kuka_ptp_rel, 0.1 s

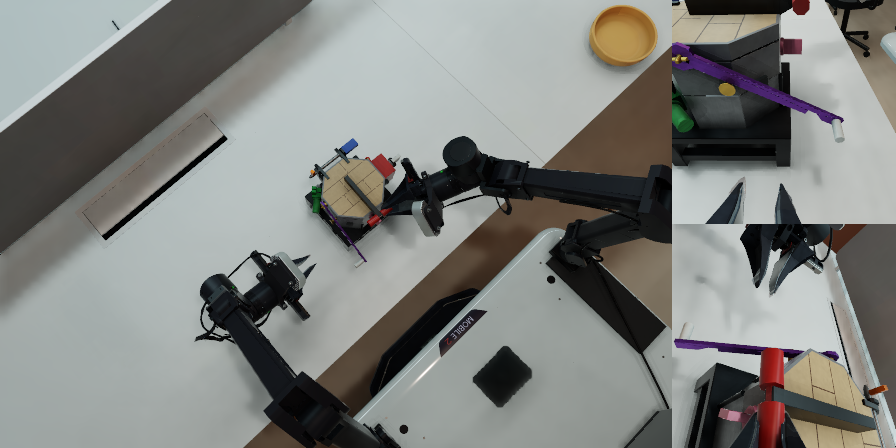R joints 25 82 49 7 -37 -63, 332 -37 178, 38 85 -38, 76 -5 64, 14. L joints 1 116 87 -69 69 105, 369 153 130, -4 -94 -34, -100 5 -4, 19. Camera 204 200 1200, 17 -13 -98, -69 -73 -2

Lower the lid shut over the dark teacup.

R: PTP_REL {A1 -0.12, A2 0.06, A3 0.02, A4 -0.03, A5 -0.03, A6 0.03}
R: GRIP(0.0)
L: GRIP(20.3)
